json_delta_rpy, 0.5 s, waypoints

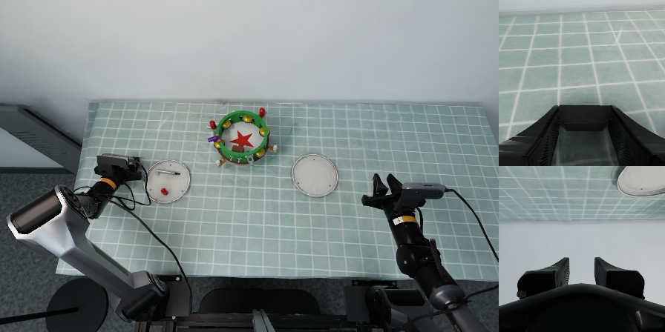R 293 -295 171, 92 0 -39, 0 100 0, 29. L 400 454 16, 84 -11 -53, -13 -99 0, 45. Camera 36 50 851, 39 1 -92, 2 -100 0

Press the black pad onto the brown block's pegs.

{"right": {"position": {"x": 3.7, "y": 12.1, "z": 0.0}, "rotation": {"roll": 0.1, "pitch": 1.9, "yaw": 2.4}}, "left": {"position": {"x": 0.0, "y": 0.0, "z": 8.0}, "grip": 0.00}}
